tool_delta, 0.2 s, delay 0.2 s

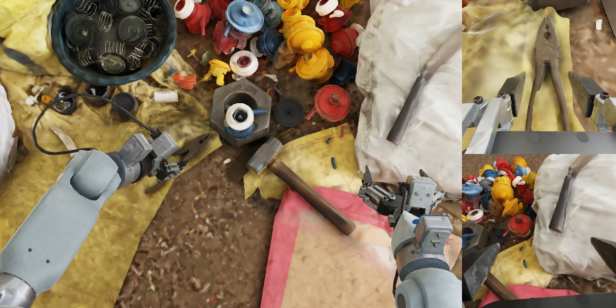R 304 969 239, 4 57 82, 100 3 -7, 101. L -120 1194 328, 46 81 37, 62 0 -79, 51. Camera 1222, 0 96 27, 100 0 0

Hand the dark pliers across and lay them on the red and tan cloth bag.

L497501509500500500499
